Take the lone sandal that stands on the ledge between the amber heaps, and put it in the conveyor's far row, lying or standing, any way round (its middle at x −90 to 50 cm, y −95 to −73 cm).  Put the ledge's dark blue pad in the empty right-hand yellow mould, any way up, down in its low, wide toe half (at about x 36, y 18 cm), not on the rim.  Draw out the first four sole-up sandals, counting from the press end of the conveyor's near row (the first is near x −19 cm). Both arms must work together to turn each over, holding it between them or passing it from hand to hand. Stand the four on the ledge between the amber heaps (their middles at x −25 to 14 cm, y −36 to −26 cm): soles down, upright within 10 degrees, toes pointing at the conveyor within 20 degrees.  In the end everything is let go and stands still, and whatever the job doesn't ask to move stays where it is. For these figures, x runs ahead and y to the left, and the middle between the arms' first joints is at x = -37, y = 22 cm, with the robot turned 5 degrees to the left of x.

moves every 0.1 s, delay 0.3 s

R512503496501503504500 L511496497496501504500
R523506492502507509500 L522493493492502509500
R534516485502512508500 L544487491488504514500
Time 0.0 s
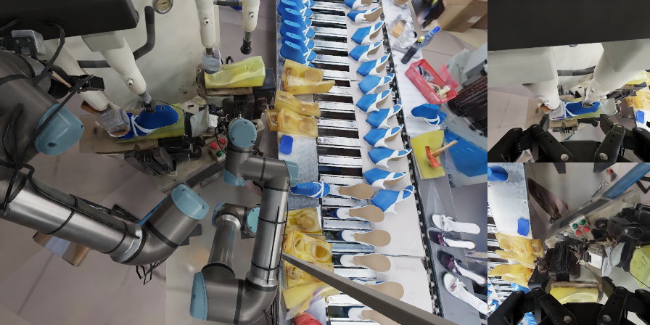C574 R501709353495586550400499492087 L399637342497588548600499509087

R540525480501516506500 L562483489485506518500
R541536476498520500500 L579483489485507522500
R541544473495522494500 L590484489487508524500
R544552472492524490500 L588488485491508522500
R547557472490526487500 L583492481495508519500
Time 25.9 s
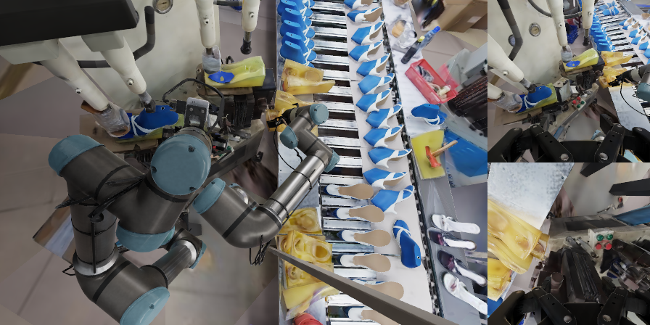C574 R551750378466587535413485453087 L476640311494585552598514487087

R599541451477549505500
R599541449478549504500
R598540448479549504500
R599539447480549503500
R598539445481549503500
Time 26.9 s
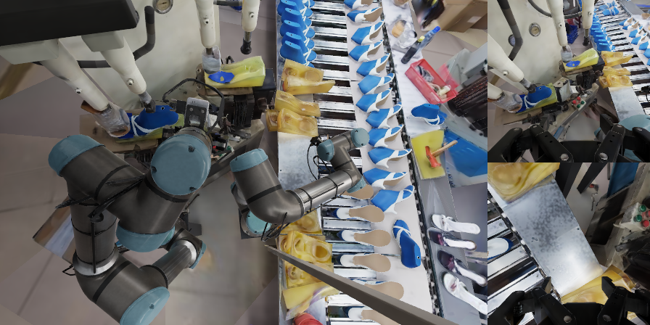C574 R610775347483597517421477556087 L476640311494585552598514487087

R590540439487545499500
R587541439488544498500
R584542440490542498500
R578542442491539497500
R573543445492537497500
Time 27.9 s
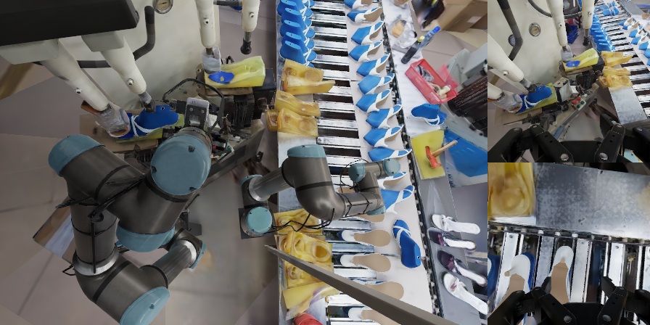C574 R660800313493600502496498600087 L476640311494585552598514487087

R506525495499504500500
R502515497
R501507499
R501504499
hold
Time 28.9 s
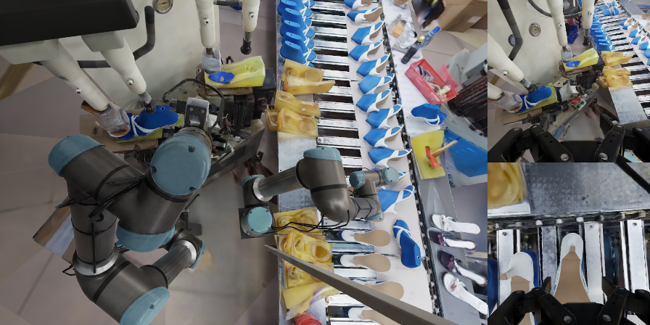C574 R667814307494600500510500600087 L476640311494585552598514487087

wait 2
R502520495501499501500
R504541490
R503553491
R500560493
R499552496
R497544498
R497531500
R498521500
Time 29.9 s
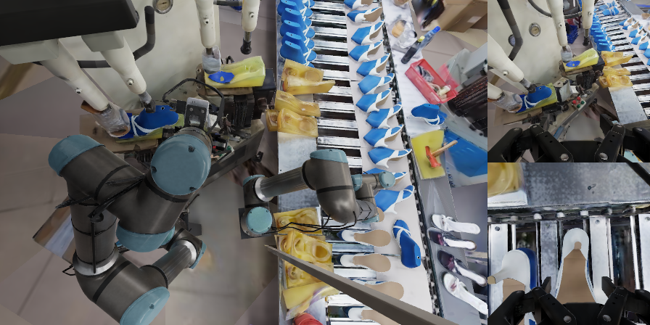C574 R668824304494600501509500600087 L476640311494585552598514487087

R498513501501499501460
R498507501501499501460
R498503500501499501460
hold
R499493499500500500460 L508505502498502499500
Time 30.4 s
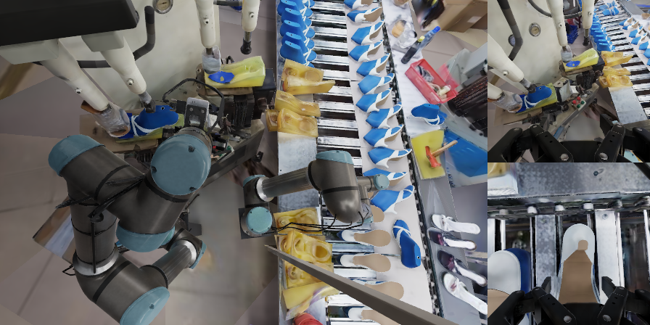C574 R668833304494600501509499600087 L476640311494585552598514487087

R499486499499500500460 L516509504496504499500
R499471499499500500460 L528515507493506497500
R500457499499500500460 L538520510491508496500
R501442500 L548525512489510495500
R501431501 L555528514487512494500
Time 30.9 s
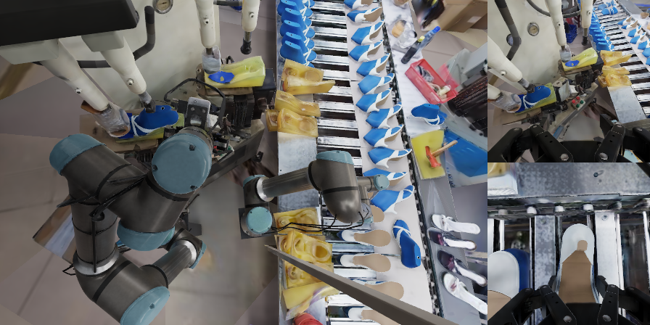C574 R668833304493600502508499600072 L477640312495586551598514486087

R500424501 L562531516485513494500
R500419501 L567533517484514493500
R495420502505498502490 L571535518484515492500
R491423503510497505490 L573537518483515492500
R484428506520493510490 L576539518483516491500
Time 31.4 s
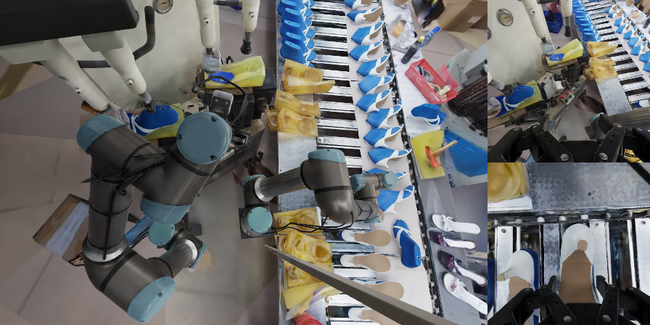C574 R668816304492600501508499600072 L491648315504592540597507475087

R478433507527491514490 L577539518483516490500
R472437509534489517490 L578540518483516490500
R468439510539488519490 L579541519483516489500
R464441511542488519490 L580541519483516489500
R462442512545488519490 L580542519482516488500
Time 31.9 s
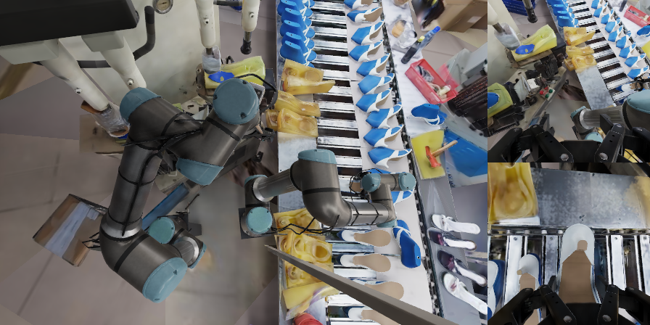C574 R664795305484598514504487599072 L513659321517596521591493460087

R460444512546489518490 L580542518483516488500
R460445512547490517490 L580543518483516487500
R459447512548492517490 L580543518483516487500
R459448512549493516490 L580544517484515486500
R459448513549495516490 L579544517484515486500
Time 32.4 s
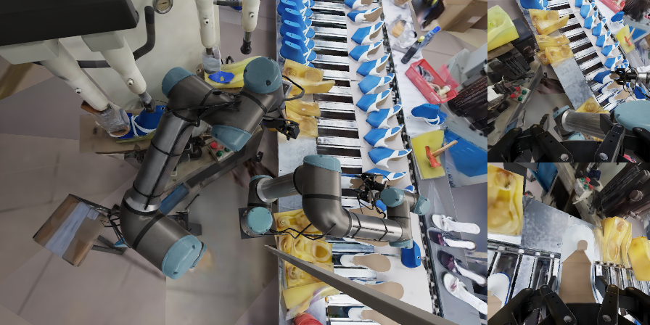C574 R653778308462578549498446584072 L537672326530596500582475448087

R459448513549496515490 L578544517484514486500
R461449513549498515490 L576544516485514485500
R462449512549499515490 L575544516485513485500
R464450512549501515490 L573543515486512484500
R465450511549502516490 L571543514487512484500
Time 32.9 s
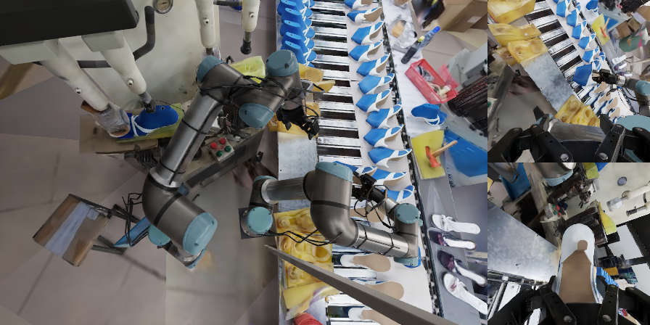C574 R640763312447538575505412548072 L561685331541589478568455443087

R468451510549503517490 L568542513487511484500
R470452510548504517490 L565541512488510485500
R473455509546505518490 L560538510489509486500
R476457508545505518490 L556536509490508486500
R481462507539505516490 L548531508492507488500
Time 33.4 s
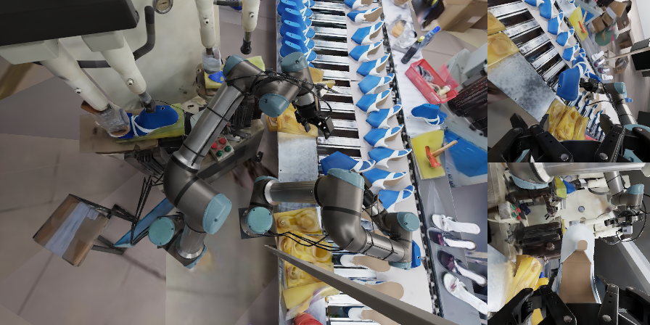C574 R629749316444488582519402499072 L582698335550577460552436443087

R485467507534505514490 L541528507493506489500
R490477505523504510490 L529519505495504492500
R494485503515503507490 L519513503497502495500
R497492502508502504490 L511507501498501497500
R498495501504501503490 L506503500
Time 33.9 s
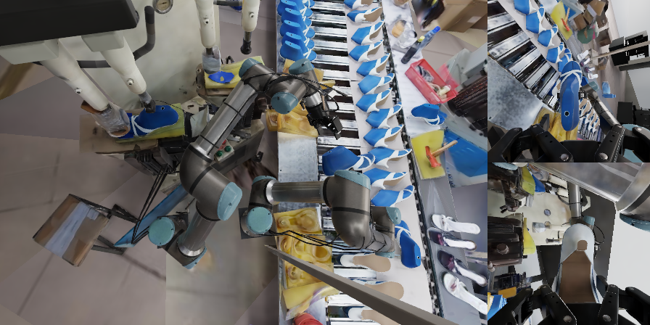C574 R621737318453446570532416457072 L598709338555565448538425447087

R499497501 L503502500
L502501500
hold
hold
hold
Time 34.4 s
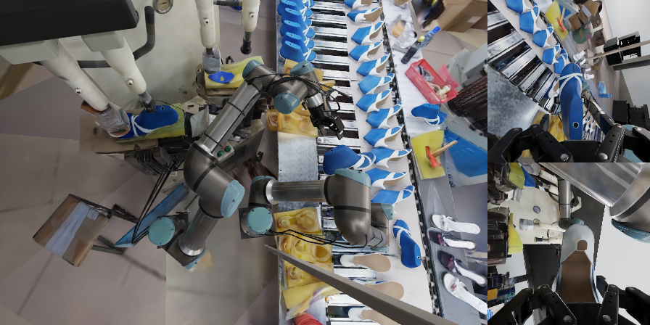C574 R620734319457437565535422448072 L601711338557562446535422448087

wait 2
L507502495502500502500
L516505489504499505500
L527519479504499505500
L536532470503499504500
L538539467
L536542467
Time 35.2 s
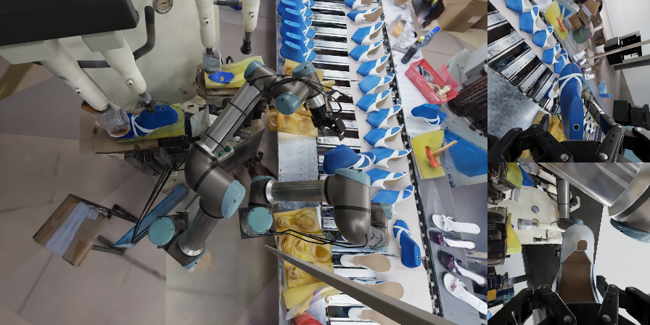C574 R620734319457437565536423448072 L603711337556563447536423447087

L530536472
L523528477
L516520484
L510514489
L506509494500500500460
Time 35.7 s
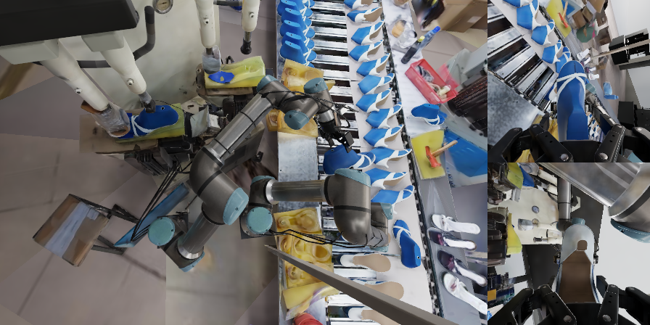C574 R620734319457437565535422448072 L614722328555566448538425445087

L503506497500500500460
L501504499500500500460
L500502499
L499502499499500500460
L499501499499500501460
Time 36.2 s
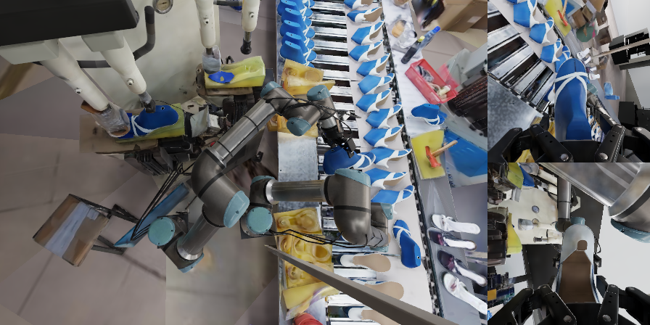C574 R620734319457437565535422448072 L617725325555566449538425445082

L500500499499500500460
L500500499499500500460
L500500499500500500460
R500501500500500500515
R500501499500500500515
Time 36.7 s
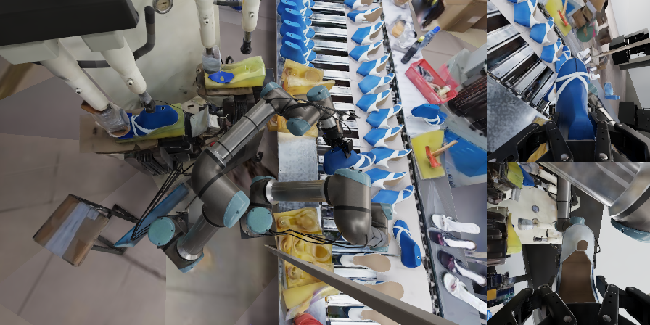C574 R620734319457437565535422448072 L617726325555566449538425445055

R502504496500500500515
R505508492500500500515
R511517483500500500514
R517526475 L500498500
R525537464 L498503504502501500490
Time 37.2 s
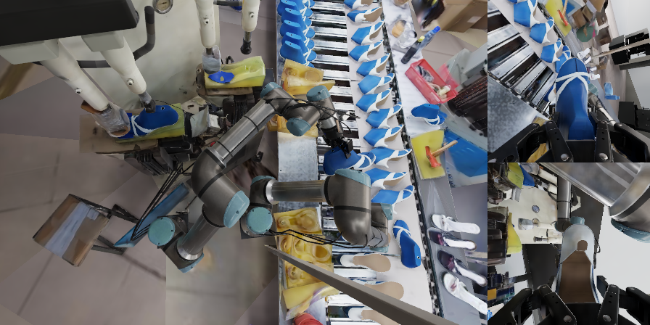C574 R621734319457437565535422448080 L617726325555566448538425445055

R530545455 L497508508504502501490
R533550453494499497500 L495516514507503501490
R533552453489498495500 L493522520510504502490
R533552458479498492500 L491529525512505502490
R533552462471497489500 L490533529514506502490
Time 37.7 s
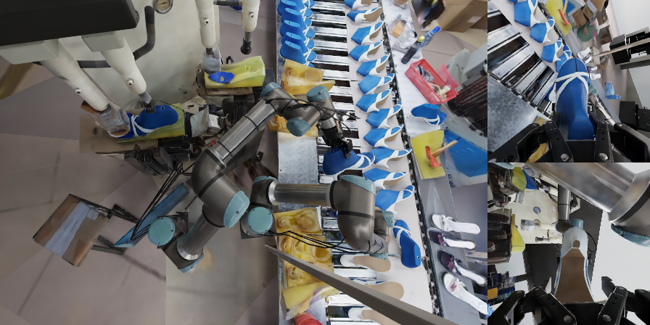C574 R626742310457437565535422448087 L617727325554567449538426444055

R534551467463498487500 L489537533516508503490
R535550471458498485500 L488541535517508504490
R536548473454499484500 L487544537518509504490
R538547475452500484500 L487544539519510504490
R540545476451501484500 L487545540519510505490
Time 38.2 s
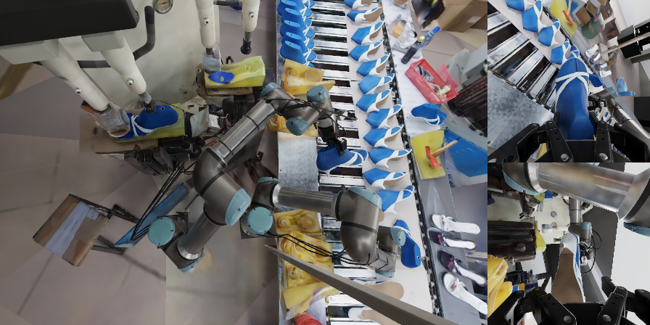C574 R635757298451457576529410467087 L614736332550574455536435433055

R541544477451502485500 L486546541519511505490
R543542478451503485500 L486547541519511506490
R544541479451504485500 L486547542519512506490
R544539480451505485500 L486547542519512506490
R544539481451506485500 L486547542518512506490
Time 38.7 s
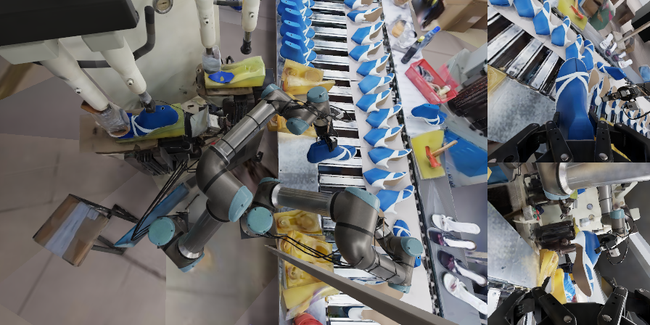C574 R646771291447506584514402515087 L611749343542584465531451419055

R545538482451508484500 L486547542518512507490
R545537482452509484500 L486548542518512507490
R545536482452510483500 L485548541517512507490
R545535482453511482500 L486548541517512508490
R543534483453512481500 L486547539516512508490
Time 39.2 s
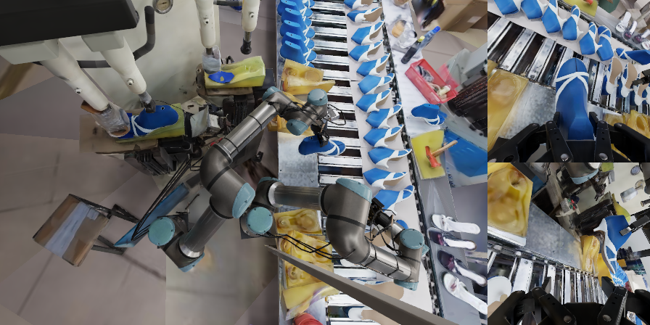C574 R658784285454554571503421562087 L607763355533592478523469408055

R542534483454512481500 L486547538515511508490
R540534485456513480500 L487545535513511507490
R537534485457513480500 L488544532512510507490
R532535488463512481500 L490543528511509506490
R527536490468511483500 L491541525509508506490
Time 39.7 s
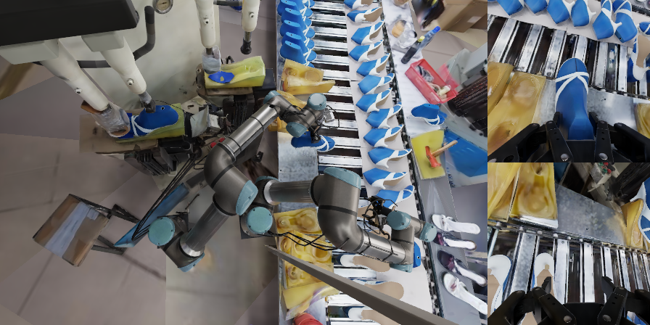C574 R671795279473588538500460592087 L603778367524597491512487402055

R518539493478508488500 L493539518507505504490
R510544496486505492500 L495536512504503503490
R504535498493503496500 L497527507502502501490
R501525500497501498500 L498518503
R500515500 L499511502
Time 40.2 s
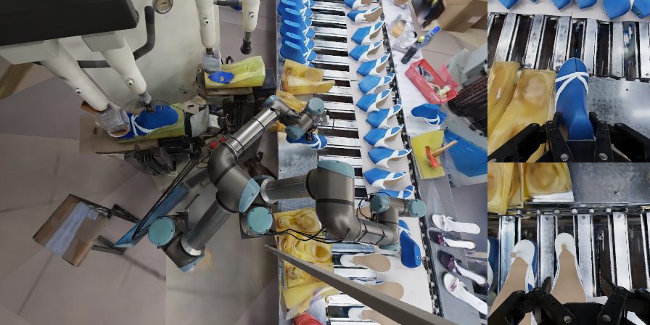C574 R680806275492600505508496600087 L601790375518598499504498400055

R500509501 L499506502
R500505501 L499503502
R500504501 L499502501
R500503501
hold
